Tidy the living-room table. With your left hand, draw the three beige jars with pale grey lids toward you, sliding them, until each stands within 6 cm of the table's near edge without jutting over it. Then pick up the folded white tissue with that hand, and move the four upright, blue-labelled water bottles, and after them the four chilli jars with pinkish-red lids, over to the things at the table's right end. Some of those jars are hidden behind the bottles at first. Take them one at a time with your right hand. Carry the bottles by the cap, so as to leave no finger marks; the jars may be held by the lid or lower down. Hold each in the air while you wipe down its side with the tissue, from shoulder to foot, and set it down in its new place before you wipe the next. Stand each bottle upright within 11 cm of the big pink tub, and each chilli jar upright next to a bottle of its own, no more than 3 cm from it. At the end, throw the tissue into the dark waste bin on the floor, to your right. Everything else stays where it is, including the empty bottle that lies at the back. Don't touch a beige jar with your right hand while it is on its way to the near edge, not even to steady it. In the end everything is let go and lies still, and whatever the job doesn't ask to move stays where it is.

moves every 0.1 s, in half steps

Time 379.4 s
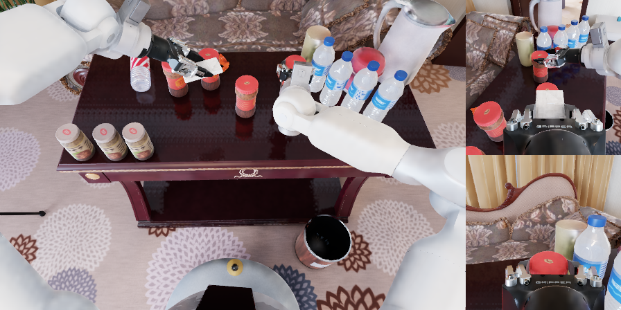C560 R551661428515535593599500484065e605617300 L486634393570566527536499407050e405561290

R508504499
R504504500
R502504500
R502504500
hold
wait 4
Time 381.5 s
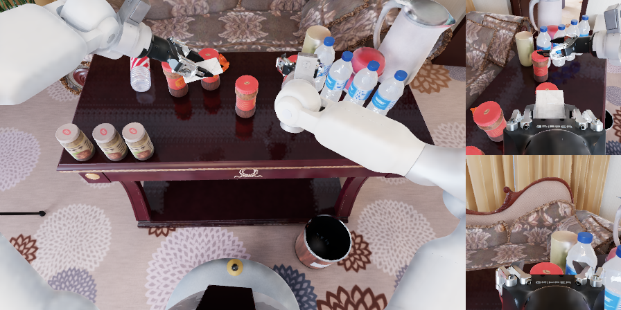C560 R551649422516535592599499483087e608612297 L487634393570566527536499407050e405561290

R494482496
hold
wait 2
R479498494502492500500e502490498
R430498474504472498500e509464487
R379508440506450496500e516438475
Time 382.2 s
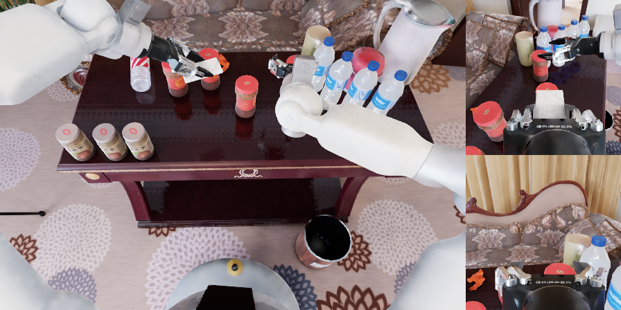C560 R541647418502533595600500498088e609607295 L487634393570566527536499407050e405561290

R359526399504440496500e521422464
R375546372498440496500e523422456
R405548369494450498500e519434458
R448536406494470498500e514458469
R481516459496488498500e505482486
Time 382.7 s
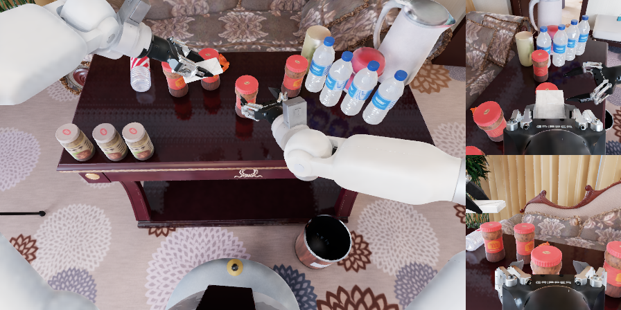C560 R516656392464535587592500538088e613592287 L487634393570566527536499407050e405561290

R497502492
hold
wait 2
R493506519
R487512537
R483516541
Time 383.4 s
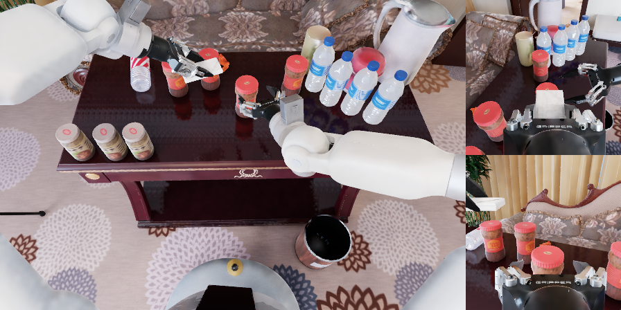C560 R515658396464535586592499539088e611592289 L487634393570566527536499407050e405561290

R485512535
R486510529
R491506517
R493506515
R491506515
